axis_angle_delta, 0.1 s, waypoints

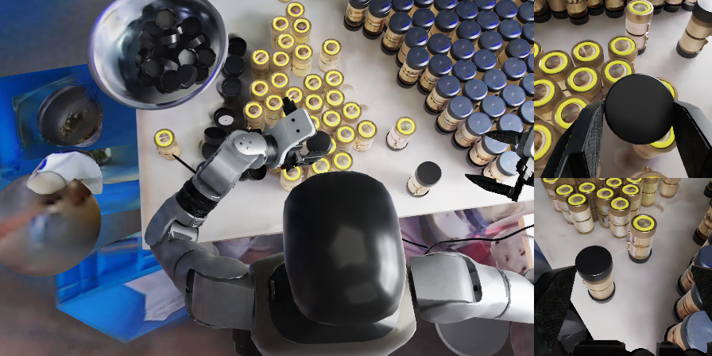R 220 -297 159, 48 74 -47, 84 -54 0, 82. L 271 -23 133, 26 -80 -54, -95 -32 3, 42. Camera -40 78 949, 29 -1 -96, -5 -100 -1

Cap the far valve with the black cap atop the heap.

right position: -0.1 -0.4 0.0; rotation: 0.94 -0.25 0.24 2.1; gripper: 8.2
left position: 0.4 -4.2 -0.5; rotation: 0.95 0.14 0.27 3.7; gripper: 3.3
